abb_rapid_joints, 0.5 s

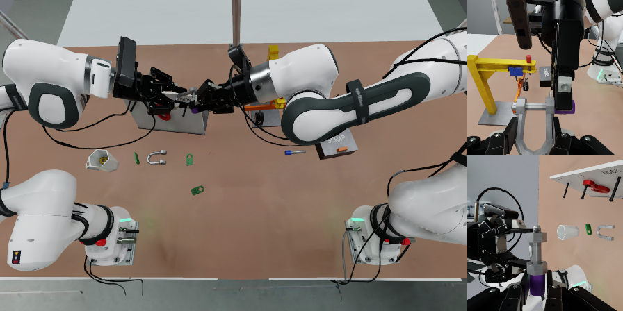R joints -25 37 95 -127 0 181 47, 284 126 431, -4 90 -44, 4 -44 -90, 24. L joints -90 -62 51 -158 16 158 33, 315 165 429, 8 -85 -52, -99 -10 2, 46. Camera -53 19 935, 36 1 -93, -1 -100 -1
T_ROB_R: MoveAbsJ [-24.6,37.1,95.3,-126.6,0.4,180.7,46.7], vmax, fine, tool0;
T_ROB_R: g_MoveTo 24.3;
T_ROB_L: MoveAbsJ [-89.8,-62.2,50.9,-157.7,15.8,158.1,32.7], vmax, fine, tool0;
T_ROB_L: g_MoveTo 46.0;

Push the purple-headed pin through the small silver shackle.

T_ROB_R: MoveAbsJ [-31.0,37.8,100.3,-129.6,0.0,180.3,47.1], vmax, fine, tool0;
T_ROB_R: g_MoveTo 30.6;
T_ROB_L: MoveAbsJ [-90.0,-62.3,51.1,-157.6,15.9,157.9,32.7], vmax, fine, tool0;
T_ROB_L: g_MoveTo 7.4;
